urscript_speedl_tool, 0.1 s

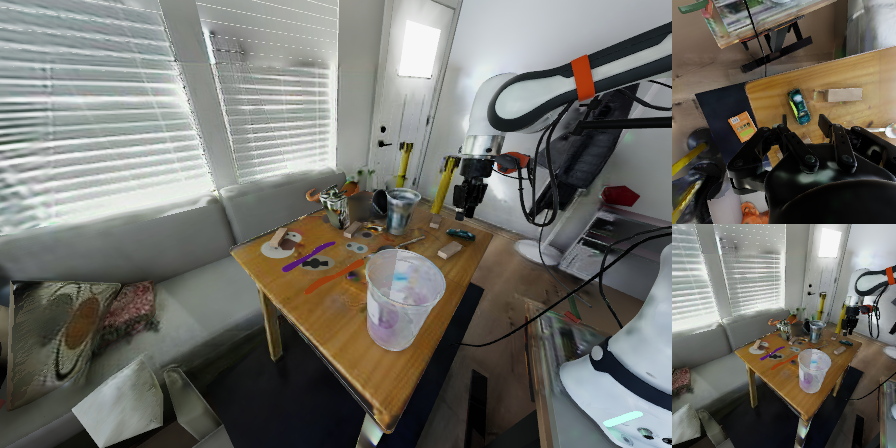R 381 308 535, -2 97 -23, -83 -15 -53, 54. Camera 371, 1 54 84, 100 -1 0

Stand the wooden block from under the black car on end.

speedl(in_tool([-0.040, -0.008, -0.018, -0.24, 0.25, 0.59]), a=5)
rq_move(103)
